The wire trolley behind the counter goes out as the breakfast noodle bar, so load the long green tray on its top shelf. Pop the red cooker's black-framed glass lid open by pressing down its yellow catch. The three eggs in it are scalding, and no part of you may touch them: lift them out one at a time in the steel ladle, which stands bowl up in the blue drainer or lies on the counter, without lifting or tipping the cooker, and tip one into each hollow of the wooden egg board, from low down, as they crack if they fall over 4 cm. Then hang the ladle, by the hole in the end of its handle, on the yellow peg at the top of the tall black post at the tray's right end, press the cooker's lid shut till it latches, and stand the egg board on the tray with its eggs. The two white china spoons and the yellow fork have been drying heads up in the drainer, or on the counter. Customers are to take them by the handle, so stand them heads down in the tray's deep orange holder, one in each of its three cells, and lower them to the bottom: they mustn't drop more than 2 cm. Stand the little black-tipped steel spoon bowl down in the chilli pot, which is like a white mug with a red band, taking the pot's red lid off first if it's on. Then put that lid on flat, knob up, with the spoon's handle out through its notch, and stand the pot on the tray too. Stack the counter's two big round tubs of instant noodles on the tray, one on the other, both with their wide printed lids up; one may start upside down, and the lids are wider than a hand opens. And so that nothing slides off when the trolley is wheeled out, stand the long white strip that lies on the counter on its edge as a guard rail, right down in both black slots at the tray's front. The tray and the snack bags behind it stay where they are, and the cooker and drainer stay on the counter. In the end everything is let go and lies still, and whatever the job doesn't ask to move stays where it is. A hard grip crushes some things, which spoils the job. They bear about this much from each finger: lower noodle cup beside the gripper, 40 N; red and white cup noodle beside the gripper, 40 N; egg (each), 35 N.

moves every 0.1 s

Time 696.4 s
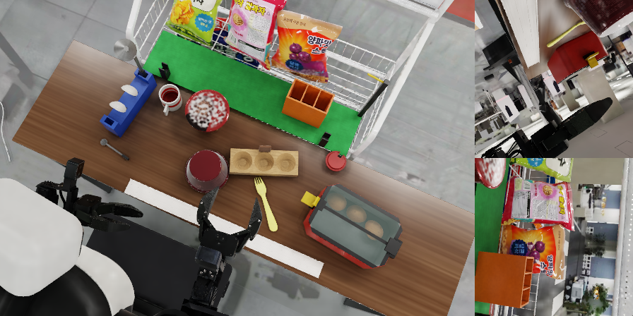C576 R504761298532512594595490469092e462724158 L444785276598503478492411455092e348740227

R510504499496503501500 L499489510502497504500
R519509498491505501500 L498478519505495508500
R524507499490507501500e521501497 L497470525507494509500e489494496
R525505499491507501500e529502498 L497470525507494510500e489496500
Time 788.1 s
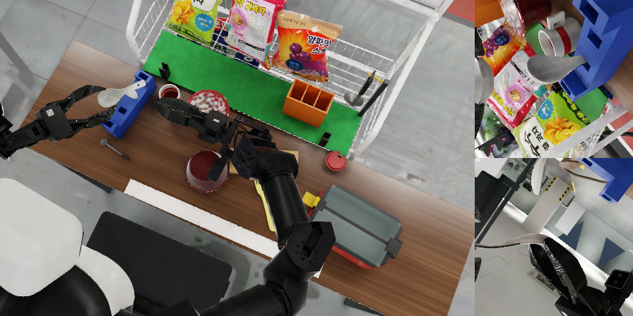C576 R453754347409492540481421442034e527715247 L425758352573538557460456580042e368656331

L496508503504507501490e486509502
L498507502505509500490e485509502
L498507503505509500490
L500508501505509500490
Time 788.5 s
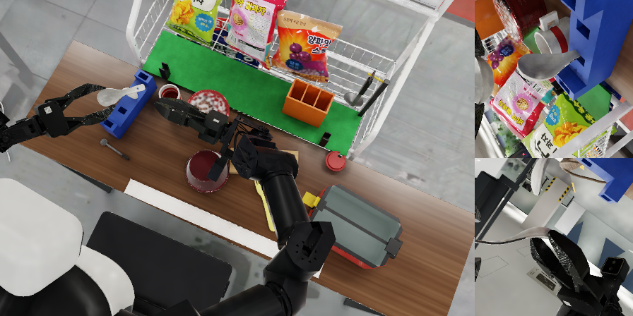C576 R453754347409492540481421442034e527715248 L424760353578535552468451581042e365659332

L499508501505509500490
L498509501505509500490
L499506501503506500490
L500503500
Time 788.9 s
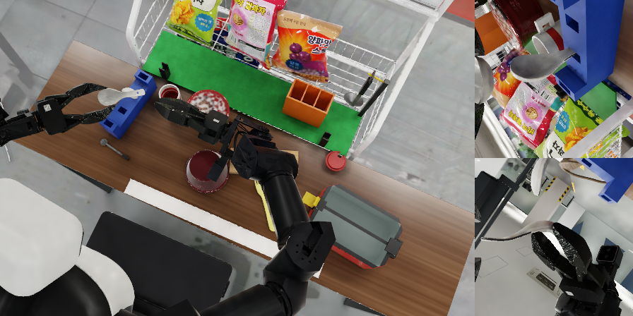C576 R453754347409492540481421442034e527715248 L424762354583532545477445581042e363663333

L500501498
L500501497
L500501498
L500501498
hold
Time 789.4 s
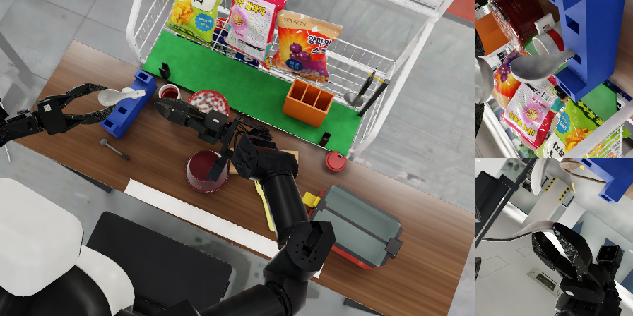C576 R453754347409492540481421442034e526715248 L424762354584532545477446581042e362663333

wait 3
R490499504499500501500
R483499508499500502500
R483498507
R489500506
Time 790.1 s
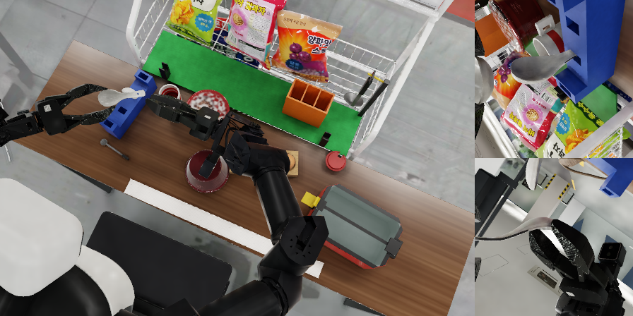C576 R448753349409491540482420442034e524716250 L424762354584532545477446581042e362663333

R490500506
R490499505499500501500
R493499504
R495499503
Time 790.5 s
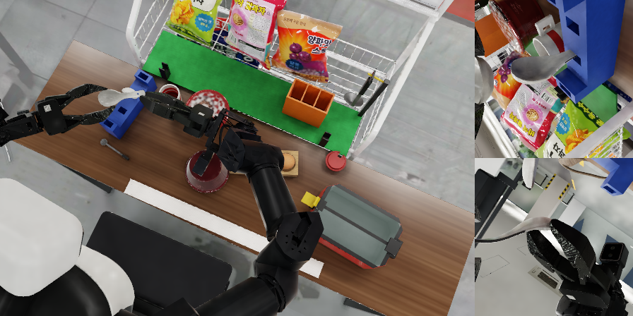C576 R444753351409491540483420443034e522717252 L424762354584532545477446581042e362663333

R494499503
R493498503
R493498504
R496499503
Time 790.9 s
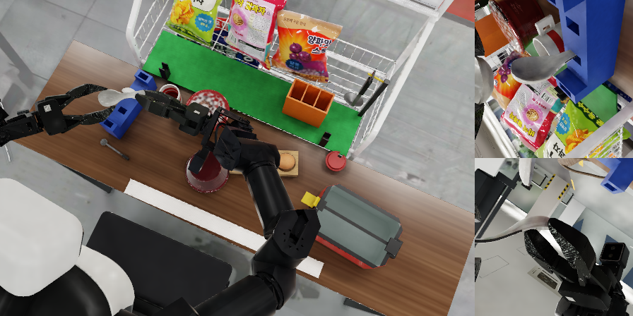C576 R442753352409491540483420443034e521717253 L424762354584532545477446581042e362663333

R499499502500500501466
R501499501500500501466
R501499501500500500475
R501499500500500500493
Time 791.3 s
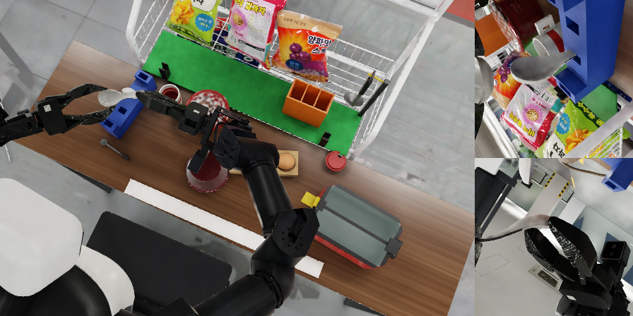C576 R441753352409491539484420443004e520717253 L424762354584532545477446581043e362663333

hold
hold
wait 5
L500500500500500500516
L500500500500500500516
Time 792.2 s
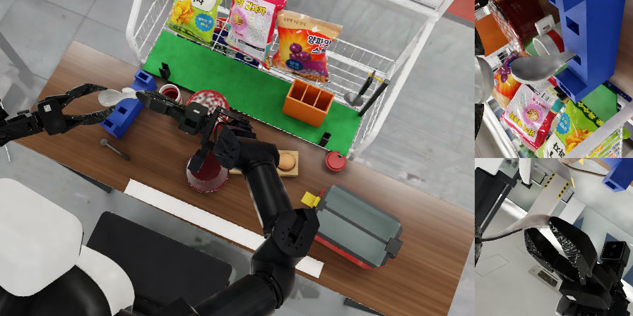C576 R441753352409491540483420443004e521717253 L424762354584532545477446581048e362663333

L500500500500500500514
L500500500500500500506
hold
hold
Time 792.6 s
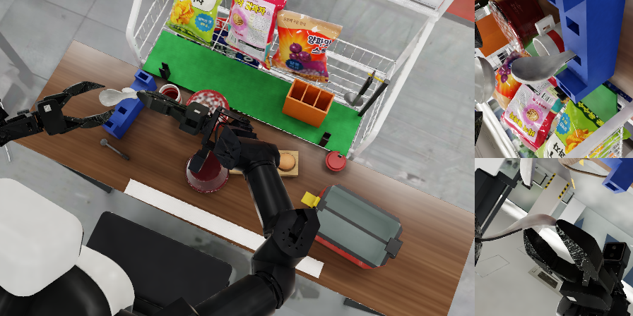C576 R442753352409491540483420443004e521717253 L424762354584532545477446581057e362663333

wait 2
L489496495
L479492489
R513493501498504496497 L475490493
R526487501495507492497 L478491495
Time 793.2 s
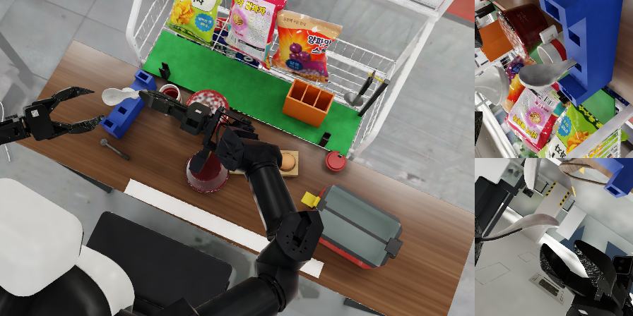C576 R443753353409494542480419445004e522717252 L418761349584532543479447582057e358661332

R531480500496507492497 L481491496
R526479499496505492497 L488494499488494494500
R527481498495506491497 L495497503476489487500
R529480499495506492497 L497501503473488486500e482519499
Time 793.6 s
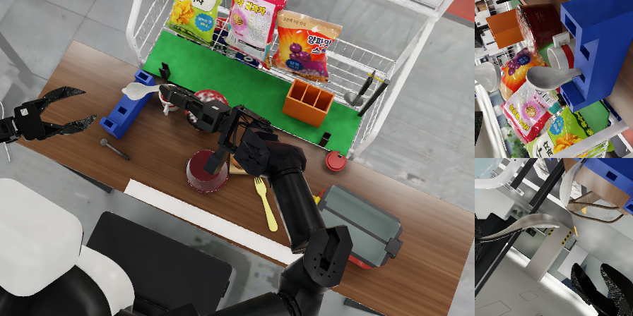C576 R458746354416510553462419455004e534707243 L414758348584532544465469589057e353663331

R528481498495506492497 L497503502472488486500e487520500
R530484499495507491497 L497501502471488485500
R529484499496506491497 L496504500473489486500
R530486499496506491497 L497506498472489487500e486506497
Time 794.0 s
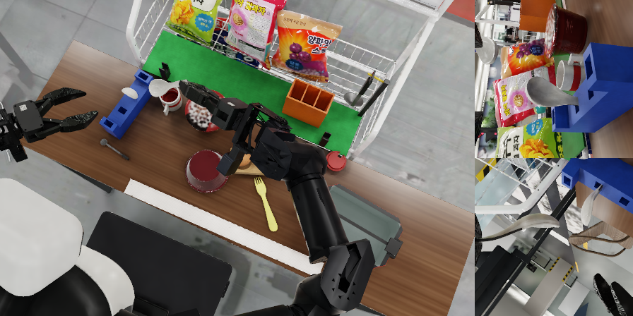C576 R471740354423525559448422466004e540699237 L414758348584532544450513586057e350669331

R533488499495507491497 L496504499469487485500e455488486
R532490499495507492497 L497499501468486484500e435481475
R531492499495507492497 L499495500463484479500e424480465
R533495499495507491497 L503489500460483475500e427484459
